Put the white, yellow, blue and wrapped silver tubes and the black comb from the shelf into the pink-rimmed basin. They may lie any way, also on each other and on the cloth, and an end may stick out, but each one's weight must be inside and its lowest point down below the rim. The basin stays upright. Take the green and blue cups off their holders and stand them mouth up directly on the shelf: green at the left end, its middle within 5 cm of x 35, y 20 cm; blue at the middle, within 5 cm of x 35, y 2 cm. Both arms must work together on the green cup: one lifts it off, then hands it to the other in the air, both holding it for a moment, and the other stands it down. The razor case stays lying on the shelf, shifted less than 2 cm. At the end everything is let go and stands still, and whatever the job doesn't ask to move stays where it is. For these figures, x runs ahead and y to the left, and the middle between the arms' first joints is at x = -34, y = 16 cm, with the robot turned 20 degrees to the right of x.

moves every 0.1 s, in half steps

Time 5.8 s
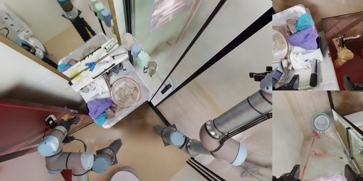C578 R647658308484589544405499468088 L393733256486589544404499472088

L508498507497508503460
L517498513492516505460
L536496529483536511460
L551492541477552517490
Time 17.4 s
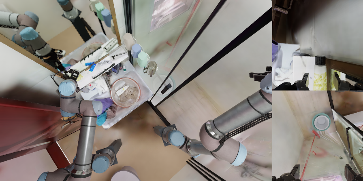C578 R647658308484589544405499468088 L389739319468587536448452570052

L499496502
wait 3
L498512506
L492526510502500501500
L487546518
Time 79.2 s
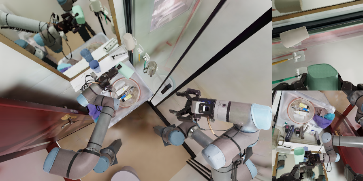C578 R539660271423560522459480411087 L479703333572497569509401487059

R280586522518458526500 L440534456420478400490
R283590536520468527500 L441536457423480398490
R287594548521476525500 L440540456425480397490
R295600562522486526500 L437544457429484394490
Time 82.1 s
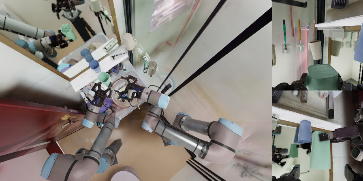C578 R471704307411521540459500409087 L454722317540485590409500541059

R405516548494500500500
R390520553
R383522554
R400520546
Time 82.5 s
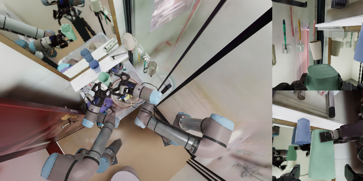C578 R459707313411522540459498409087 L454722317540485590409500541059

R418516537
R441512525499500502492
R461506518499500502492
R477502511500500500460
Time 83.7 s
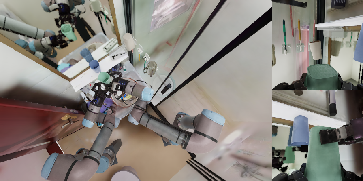C578 R450709317411522539459497409063 L454723317540485590409500540059

L500500500500500500529
L500500500500500500529
L494504483500500500528
L485506467500500500514
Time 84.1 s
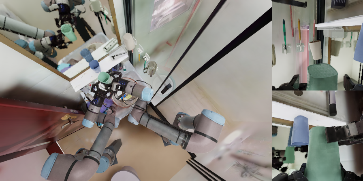C578 R450709317411523539459497409063 L454722317540485590409500540087

L468512430
L453516399
L438514376488498504500
L424510362478494507500
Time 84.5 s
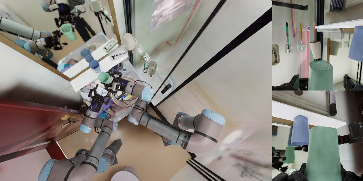C578 R450709317411523539459497409063 L449724307540486591408500540087

R482500496 L415500363457490512500
R465502491 L407492367442484517500
R425504478 L402486374431482519500
R392508470 L399482377423478522500
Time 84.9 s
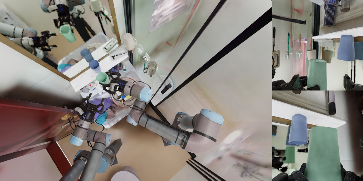C578 R446708315411522539459497409063 L439723292535507593406502535087

R349512465 L397480376419478523500
R315518463502500501490 L393474374414476523500
R294532480505504504490 L388470366409476526500
R280544499507506505490 L384468360405474526500
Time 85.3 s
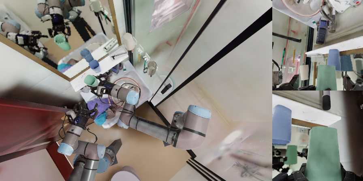C578 R426710312411522540459498409063 L429720282526536590404504527087

R287558527511510506490 L384466358407474527500
R298570548512512509490 L387466357409474526500
R331586556511510506490 L402470374421478522500
R362598555509508505490 L419474391435482518500
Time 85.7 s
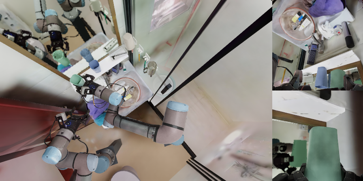C578 R402717316412517544455500411063 L417717269514565575401502517087

R403596543505506504490 L442482421455488513500
R435592531 L466488449474492507500
R461578519 L481496471486496503500
R479564511 L490498486493498502500
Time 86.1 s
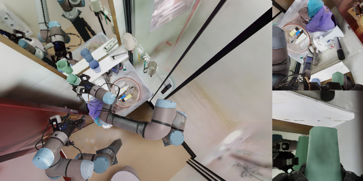C578 R392728321413515546453501412063 L412715261508576565401500513087

R489546507 L496500494
R494530504
R497520503
R499516502
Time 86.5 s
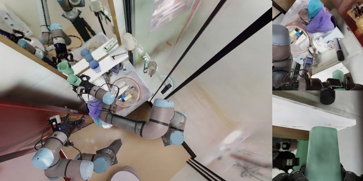C578 R391731321413515547453501412063 L411715261508576564401500513087

R499512502
R501510503
R501508503
R501508503
R501508503
R500508500
R500508500
R500508500
R500508500
R500506500
R500506500
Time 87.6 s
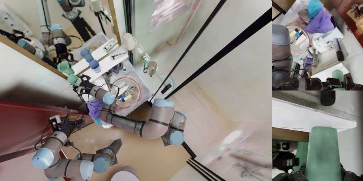C578 R391732321413515547453501412063 L411715261508577564401500512087

hold
hold
hold
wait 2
R500500500500500500524
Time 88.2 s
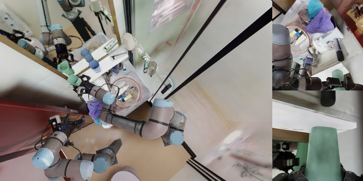C578 R391732321413515547453501412063 L411715261508577564401500512087

R500500500500500500524
R500500500500500500524
R500498500500500500524
R516494491500500500523
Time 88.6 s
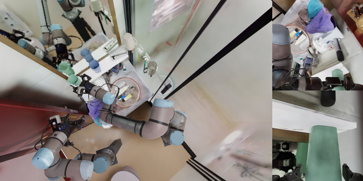C578 R391733321413515547453501412084 L411715261508576564401500512087

R532490484500500500507
R561482467
R589470452
R602468444
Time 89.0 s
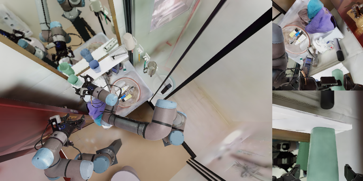C578 R397731318413515547453501412087 L411715261508576564401500512087

R610466441
R594470448
R577476459
R554482471
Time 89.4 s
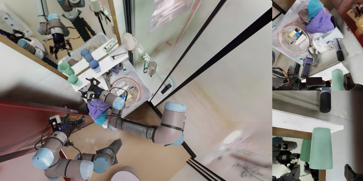C578 R409728312413515547453501412087 L411715261508576564401500512087

R532488482
R519492490
R508494495
R505494498
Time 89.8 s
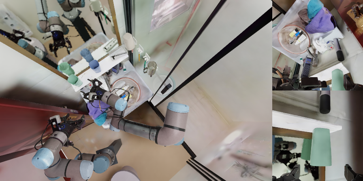C578 R411727310413515547453501412087 L411715261508576564401500512087

R503494499
R503496499
R503496499
R503496499
R501496498
R501496498
R500496500
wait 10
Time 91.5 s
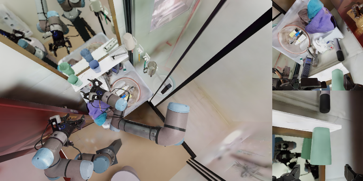C578 R412727310413515547453501412087 L411715261508576564401500512087

hold
hold
hold
hold
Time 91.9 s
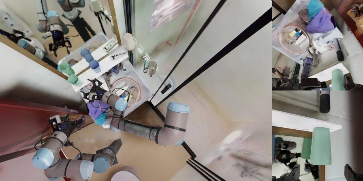C578 R412727310413515547453501412087 L411715261508576564401500512087

done
